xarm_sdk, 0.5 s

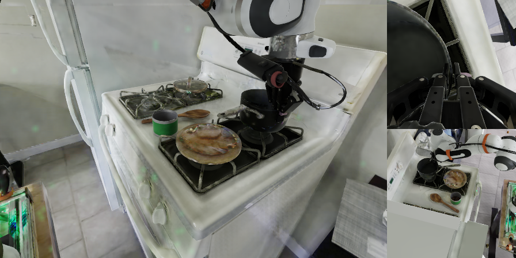R 717 -140 106, 15 -7 -99, -44 -90 0, 12. Camera 231 -366 354, 53 66 -53, 80 -60 4
arm.set_servo_cartesian([717.2, -139.9, 105.8, -179.8, -9.2, -26.0])
arm.set_gripper_position(111)

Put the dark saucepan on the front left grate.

arm.set_servo_cartesian([723.9, -140.4, 101.9, -179.8, -9.8, -26.4])
arm.set_gripper_position(0)
